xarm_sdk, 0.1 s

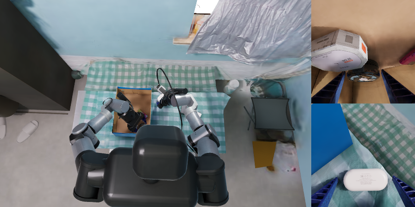R 498 -43 19, 37 46 -81, 78 -62 0, 103. L 279 83 23, -25 -43 -87, 86 -51 0, 71. Camera 27 -12 1341, 30 1 -95, 3 -100 0
right.set_servo_cartesian([498.0, -42.6, 18.6, 179.7, -36.2, 51.7])
right.set_gripper_position(850)
left.set_servo_cartesian([279.3, 82.7, 22.7, 179.9, 30.1, 59.2])
left.set_gripper_position(584)

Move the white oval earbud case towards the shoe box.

right.set_servo_cartesian([499.3, -43.5, 15.4, 180.3, -35.9, 50.9])
right.set_gripper_position(508)
left.set_servo_cartesian([279.5, 82.7, 22.9, 179.9, 30.0, 59.2])
left.set_gripper_position(583)
